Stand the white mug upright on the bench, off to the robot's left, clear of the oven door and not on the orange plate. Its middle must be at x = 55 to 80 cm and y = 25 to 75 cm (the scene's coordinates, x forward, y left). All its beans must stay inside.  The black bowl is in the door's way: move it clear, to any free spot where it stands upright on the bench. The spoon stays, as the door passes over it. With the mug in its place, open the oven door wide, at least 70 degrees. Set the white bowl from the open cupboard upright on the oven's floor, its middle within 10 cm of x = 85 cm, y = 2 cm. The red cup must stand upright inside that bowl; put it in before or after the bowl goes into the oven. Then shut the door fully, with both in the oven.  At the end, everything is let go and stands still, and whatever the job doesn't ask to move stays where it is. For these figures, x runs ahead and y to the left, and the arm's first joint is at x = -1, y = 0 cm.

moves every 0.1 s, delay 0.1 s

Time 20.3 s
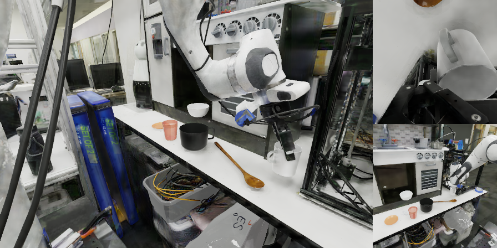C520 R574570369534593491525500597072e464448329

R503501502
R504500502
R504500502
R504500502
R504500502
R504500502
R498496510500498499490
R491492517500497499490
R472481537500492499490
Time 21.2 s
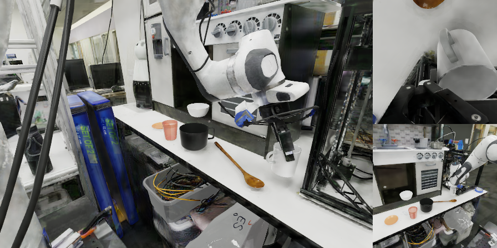C520 R574570370535593491524500597072e463448329

R456470554500489500490
R440460567500486500490
R429455571500486501490
R426456566500486502490
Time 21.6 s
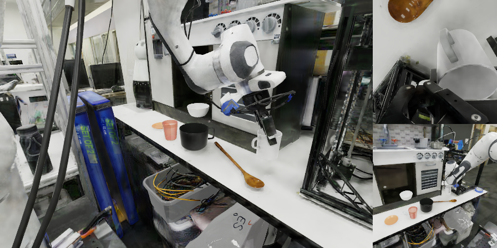C520 R564563387538593496510500600072e458446329

R428460559500487502490
R431467553499488502490
R434473550498488502490
R433480551498488502490
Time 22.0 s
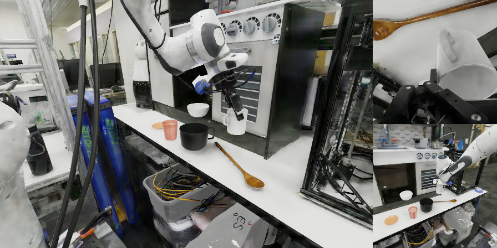C520 R544551410537593504493499600072e450441327

R434484554498488501490
R434490556498488501490
R434494557498488500490
R434500556498488500490
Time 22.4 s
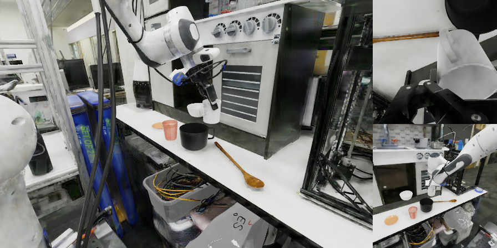C520 R523547427535593510477498597072e445441328

R435506557498489500490
R436511558497489500490
R437513559497489500490
R437514561497489499490
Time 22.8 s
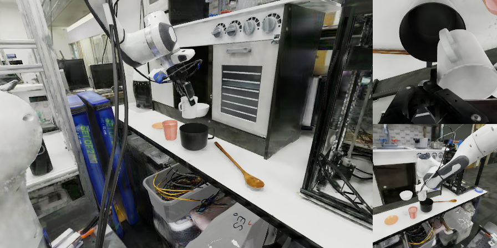C520 R502547444533593516462498592072e441442332

R437513562498489499490
R437512563498489499490
R437512563498489500490
R438512564498489500490
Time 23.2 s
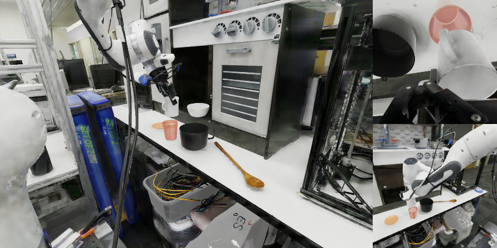C520 R481550462531593520448498585072e438447341

R438513565498488499490
R438513565497488499490
R437514566497487499490
R439515565497487499490
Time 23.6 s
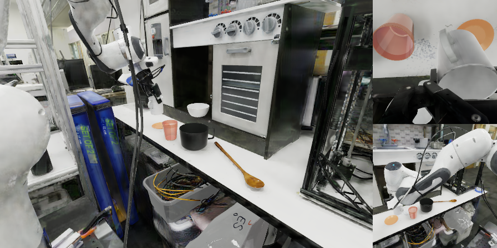C520 R460553480528593525437498578072e434454351

R441516564498487500490
R450525558498487500490
R458532553498487500490
R474546541497488500490
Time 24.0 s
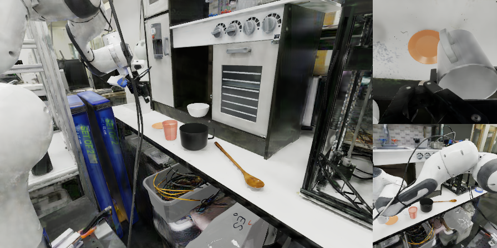C520 R441557496525593529426499567072e430466362

R487557531497489500490
R500554519498492500490
R506545512499494501490
R507530509500497501490
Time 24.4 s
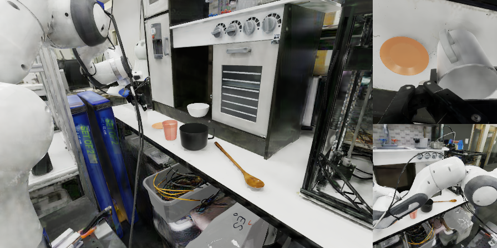C520 R436571503523593529419501559072e428478369

R506518507
R504511507
R502509506
R502509506
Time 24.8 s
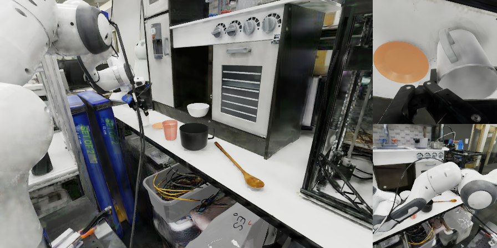C520 R437577503522593529418502557072e429482371

R502509505
R502508505
R502506505
R502505505
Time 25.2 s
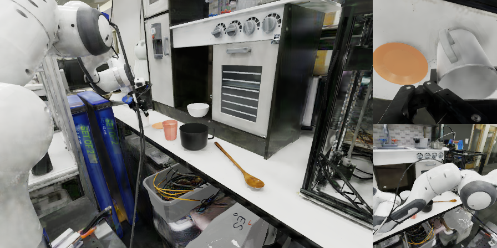C520 R437578504522593529418502557072e429483372

R502504505
R502505504
R502505504
R502504503
